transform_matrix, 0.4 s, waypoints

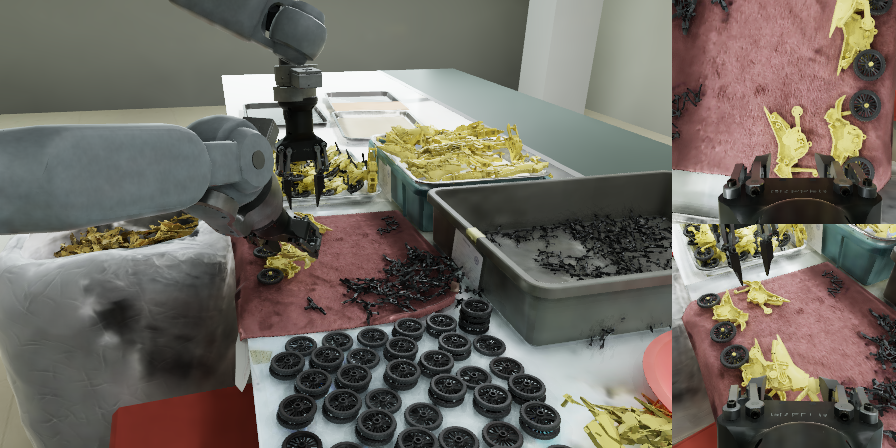R 550 51 52, 35 64 -69, 87 -49 0, 57. L 591 257 49, 2 -12 -99, -99 -12 -1, 49. Camera 453 -701 421, 19 90 -39, 98 -20 0
right matrix: 0.335 0.874 0.352 0.550 0.600 -0.486 0.635 0.051 0.727 -0.001 -0.687 0.052; gripper: 0.057
left matrix: 0.122 -0.992 0.021 0.591 -0.984 -0.124 -0.125 0.257 0.126 -0.006 -0.992 0.049; gripper: 0.049

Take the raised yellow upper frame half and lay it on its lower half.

right matrix: 0.336 0.877 0.344 0.531 0.602 -0.481 0.638 0.080 0.725 -0.007 -0.689 0.047; gripper: 0.049
left matrix: 0.123 -0.992 0.019 0.591 -0.984 -0.124 -0.128 0.257 0.129 -0.003 -0.992 0.040
